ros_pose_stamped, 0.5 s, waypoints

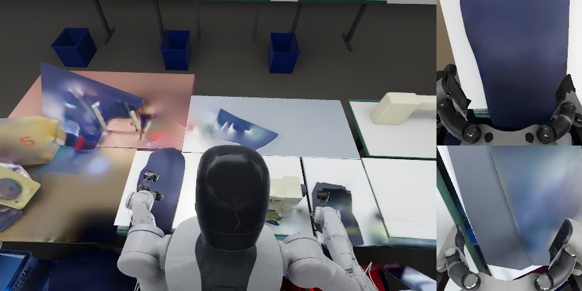R 314 -560 36, 35 -36 -87, -22 -93 29, 121. L 353 383 154, 55 10 -83, -15 -97 -22, 120. Camera -126 8 1301, 57 3 -82, 5 -100 0
right_pose: {position: {x: 0.3144, y: -0.5595, z: 0.0358}, orientation: {x: 0.963, y: -0.082, z: 0.194, w: 0.170}}
right_gripper: {position: 0.1206}
left_pose: {position: {x: 0.3527, y: 0.3830, z: 0.1544}, orientation: {x: -0.951, y: 0.102, z: -0.280, w: 0.083}}
left_gripper: {position: 0.1203}

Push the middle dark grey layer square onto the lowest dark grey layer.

right_pose: {position: {x: 0.3148, y: -0.5644, z: 0.0221}, orientation: {x: 0.962, y: -0.079, z: 0.201, w: 0.169}}
left_pose: {position: {x: 0.3525, y: 0.3819, z: 0.1540}, orientation: {x: -0.951, y: 0.103, z: -0.281, w: 0.081}}
left_gripper: {position: 0.1206}
